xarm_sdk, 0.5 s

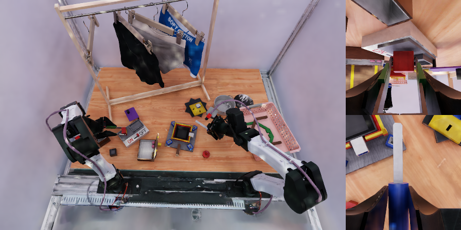R 265 -133 97, 50 61 -62, 81 -57 9, 26. L 258 363 79, 8 -44 -90, 98 20 0, 44. Camera -165 40 956, 51 2 -86, 2 -100 -1
right.set_servo_cartesian([265.5, -133.2, 96.9, 171.7, -51.3, 61.4])
right.set_gripper_position(252)
left.set_servo_cartesian([257.6, 363.2, 79.1, -179.7, 26.4, 101.6])
left.set_gripper_position(435)

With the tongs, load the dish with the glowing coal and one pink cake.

right.set_servo_cartesian([317.4, -126.6, 97.6, 165.9, -59.3, 41.3])
right.set_gripper_position(0)
left.set_servo_cartesian([257.7, 362.7, 77.7, -179.6, 26.1, 101.3])
left.set_gripper_position(410)
